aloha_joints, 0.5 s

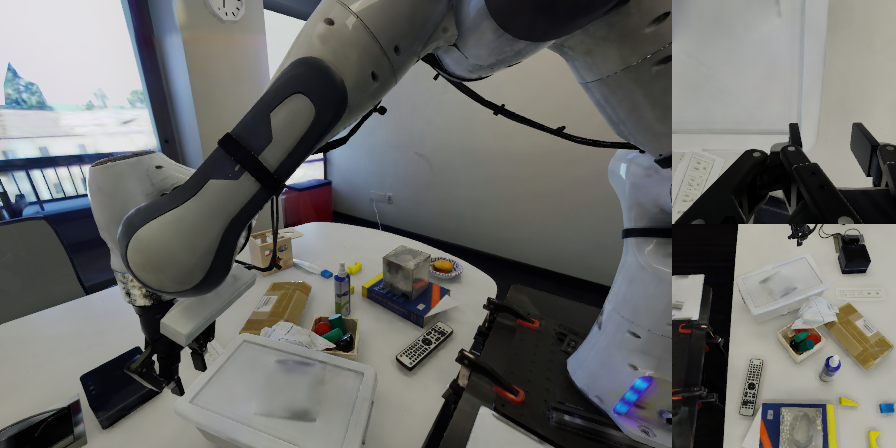R joints 32 43 8 -92 -9 135 23, 540 436 215, 0 -1 -100, -35 94 -1, 42. Camera 148 523 591, 60 -71 -36, -77 -64 -2
[0.552, 0.758, 0.147, -1.610, -0.159, 2.358, 0.394, 0.48]

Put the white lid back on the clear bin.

[0.553, 0.767, 0.146, -1.600, -0.159, 2.361, 0.393, 0.48]
